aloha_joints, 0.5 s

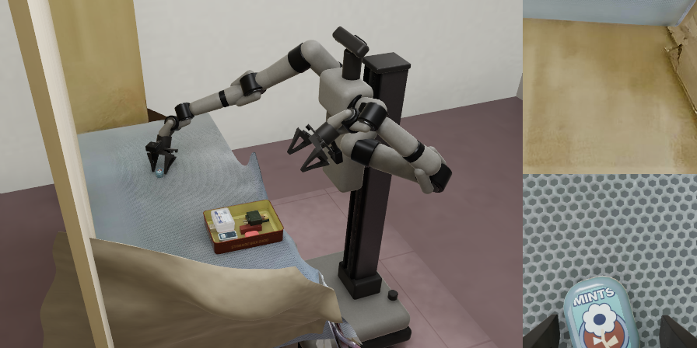R joints -43 25 -17 -35 -10 8 -62, 595 -328 18, 31 40 -86, 80 -60 1, 48. L joints 52 71 126 -141 5 -66 -67, 279 261 358, 79 0 -62, -3 100 -4, 89. Camera 829 1504 1233, -28 -78 -56, -94 33 0
[0.913, 1.234, 2.204, -2.463, 0.089, -1.160, -1.174, 0.99, -0.752, 0.435, -0.295, -0.610, -0.169, 0.138, -1.086, 0.54]

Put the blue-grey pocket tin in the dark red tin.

[0.913, 1.234, 2.204, -2.463, 0.089, -1.160, -1.174, 0.99, -0.762, 0.437, -0.329, -0.609, -0.139, 0.138, -1.073, 0.00]
